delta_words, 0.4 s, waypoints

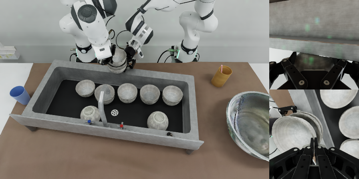R -118 655 655, 13 95 27, -50 30 -81, 4. L -90 759 697, -47 10 -88, 88 1 -47, 86. Camera 895, 1 81 58, 100 -2 0

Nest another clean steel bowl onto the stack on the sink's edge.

R down 7 near 3 tipaway 0 close 1 L right 0 tipaway 0 close 4
